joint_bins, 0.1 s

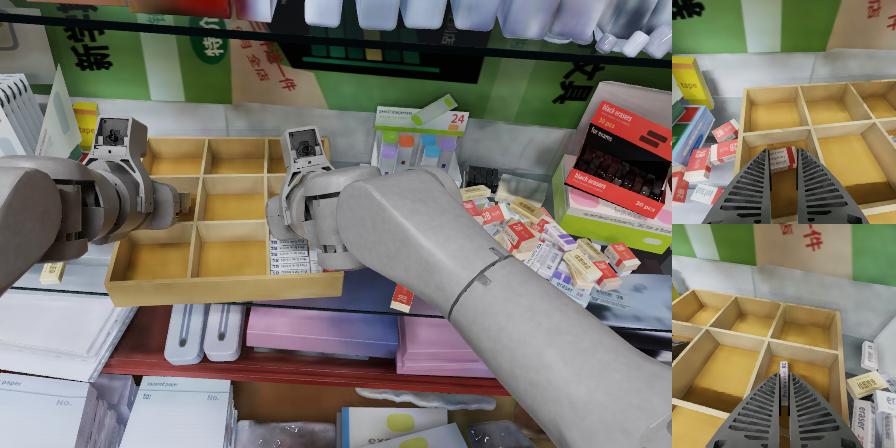R joints -9 -6 -39 -56 42 -39 -21, 772 -37 31, 72 13 -68, 20 -98 2, 10. L joints 16 0 10 -61 -9 48 3, 788 142 40, 72 -10 -69, -12 -99 2, 36. Camera 241 -21 568, 67 -11 -74, -11 -99 6

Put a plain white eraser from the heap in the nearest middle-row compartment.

128 128 128 128 128 128 128 10 128 128 128 128 128 128 128 67
